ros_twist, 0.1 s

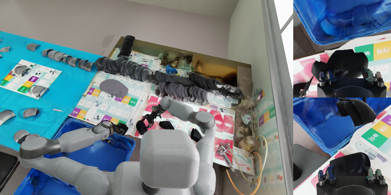R 485 55 63, -30 57 -76, 88 47 0, 66. L 431 219 131, 42 -28 -87, 55 83 0, 66. Camera -88 24 1332, 56 0 -83, 2 -100 1

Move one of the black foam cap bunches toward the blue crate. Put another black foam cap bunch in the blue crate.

right_twist: {linear: {x: 0.000, y: 0.000, z: 0.000}, angular: {x: 0.00, y: 0.00, z: 0.00}}
right_gripper: {position: 0.026}
left_twist: {linear: {x: -0.136, y: 0.034, z: -0.025}, angular: {x: 0.02, y: 0.00, z: 0.13}}
left_gripper: {position: 0.026}
